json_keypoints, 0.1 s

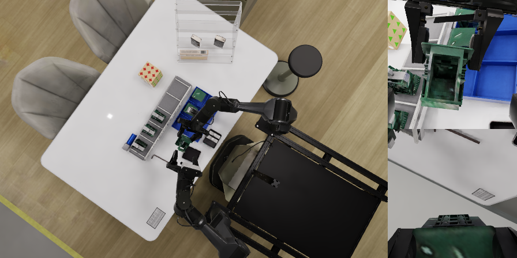R 367 37 194, 12 83 -54, -89 -15 -43, 50. L 318 110 245, 43 -70 -57, -89 -22 -40, 79. Camera 326 31 1187, 3 -4 -100, -83 -56 0
{"right": {"points": [352.3, -63.0, 258.1, 397.8, 42.5, 208.8, 335.7, 31.9, 178.5]}, "left": {"points": [266.2, 193.5, 313.6, 273.5, 99.0, 224.9, 361.8, 120.5, 264.6]}}

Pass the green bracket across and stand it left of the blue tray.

{"right": {"points": [352.4, -63.0, 258.1, 391.3, 41.4, 205.6, 342.2, 33.0, 181.7]}, "left": {"points": [283.3, 171.5, 314.3, 292.3, 83.1, 219.3, 380.7, 102.7, 262.3]}}
